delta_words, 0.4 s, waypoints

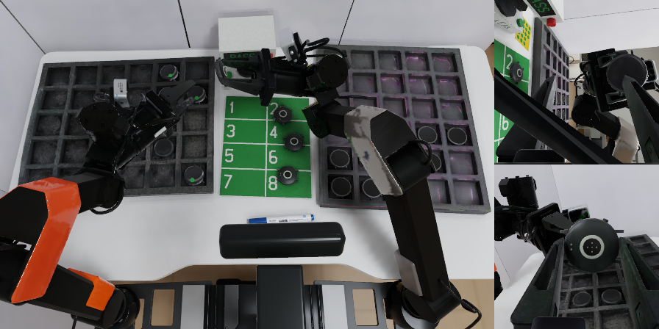R -47 551 390, -96 -27 -3, -9 19 98, 46. L -121 588 369, 68 11 72, 17 -98 -1, 58. Camera 790, -1 94 35, 100 2 0

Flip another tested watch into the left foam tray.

R right 1 up 4 tipaway 1 tipleft 1 close 12 L right 41 up 33 away 13 tipnear 8 cw 6 tipright 28 open 1
